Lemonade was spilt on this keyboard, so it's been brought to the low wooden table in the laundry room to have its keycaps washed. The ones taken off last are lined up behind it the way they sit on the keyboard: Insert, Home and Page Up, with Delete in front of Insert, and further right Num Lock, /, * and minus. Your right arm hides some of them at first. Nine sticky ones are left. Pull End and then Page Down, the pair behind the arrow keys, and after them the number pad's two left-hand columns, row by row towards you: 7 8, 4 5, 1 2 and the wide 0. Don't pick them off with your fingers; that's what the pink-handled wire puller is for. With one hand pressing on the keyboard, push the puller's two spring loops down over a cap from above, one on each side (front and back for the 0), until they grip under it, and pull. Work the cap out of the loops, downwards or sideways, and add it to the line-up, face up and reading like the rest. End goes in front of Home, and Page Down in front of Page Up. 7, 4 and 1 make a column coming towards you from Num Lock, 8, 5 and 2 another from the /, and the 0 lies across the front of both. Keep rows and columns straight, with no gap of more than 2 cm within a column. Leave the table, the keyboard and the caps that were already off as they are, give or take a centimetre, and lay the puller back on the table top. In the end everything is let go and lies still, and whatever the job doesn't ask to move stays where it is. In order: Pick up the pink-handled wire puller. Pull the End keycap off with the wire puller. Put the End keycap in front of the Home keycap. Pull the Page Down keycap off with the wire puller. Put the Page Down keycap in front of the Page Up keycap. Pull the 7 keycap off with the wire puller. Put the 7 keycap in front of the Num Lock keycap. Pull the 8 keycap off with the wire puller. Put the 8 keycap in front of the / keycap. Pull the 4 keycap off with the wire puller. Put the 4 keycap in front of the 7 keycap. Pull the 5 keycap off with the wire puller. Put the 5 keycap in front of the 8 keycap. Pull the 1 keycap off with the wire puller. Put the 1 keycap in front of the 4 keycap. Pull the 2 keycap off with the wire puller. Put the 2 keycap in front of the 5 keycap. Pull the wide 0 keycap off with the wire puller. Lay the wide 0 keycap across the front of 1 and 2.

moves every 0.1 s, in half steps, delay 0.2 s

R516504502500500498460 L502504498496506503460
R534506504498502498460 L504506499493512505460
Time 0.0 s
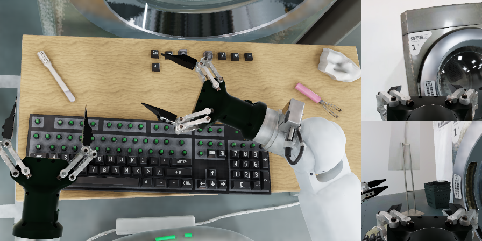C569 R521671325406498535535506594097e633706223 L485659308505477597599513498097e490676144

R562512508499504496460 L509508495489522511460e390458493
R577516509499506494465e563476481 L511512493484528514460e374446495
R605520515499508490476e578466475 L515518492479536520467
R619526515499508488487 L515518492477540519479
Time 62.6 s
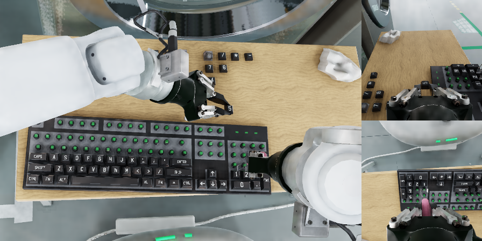C569 R569688292499596526400499499014e650571275 L568702324579562501502498400017e442613276

R500510498 L503544561
R500506498 L499538538
L498524514500498500514
L498512504500498500507
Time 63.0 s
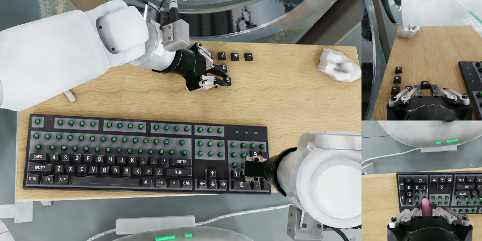C569 R569690291499597526400499499014e648572277 L569709340579562503505499400017e450618283

L498502502
hold
hold
L496502501
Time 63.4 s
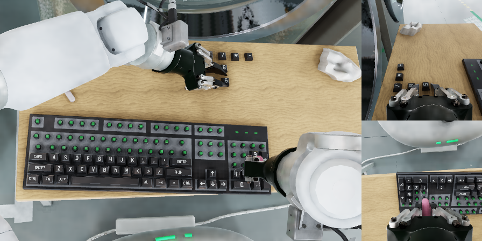C569 R568690291499597526400499499014e648572277 L569711341579561504506499400024e451620284

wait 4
L494488499
L490474499
L484456482
L480446463500502500500
L470452432500504500500
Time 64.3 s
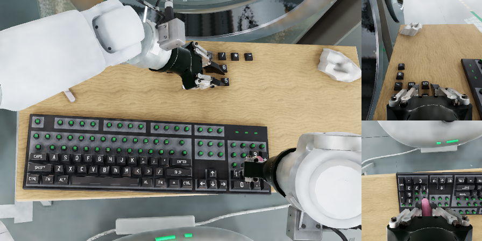C569 R568690291499597526400499499014e648572277 L567709340579562504506499400023e448618282

L461462411
L453480391500506500500
L454484386500506500500
L456494382500506500500
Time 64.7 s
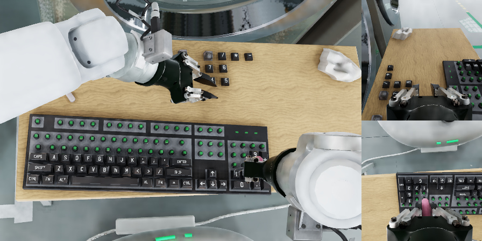C569 R568690291499597526400499499014e648572277 L559701328578562504505499400023e437612272

L458500382
R502500500 L465514389498506498500
R502502498 L472522398
R502506498 L484526430
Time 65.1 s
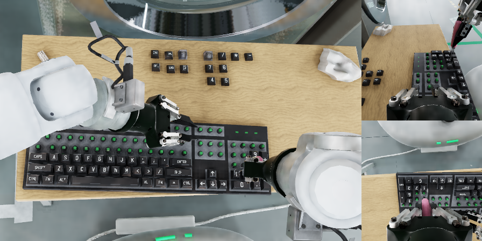C569 R568691291499597526400499499014e648572277 L549701305578562501502500400023e425611257

R502510498 L498526453
R502514498 L502514480
R500516498 L499508490
R500516498 L497508494
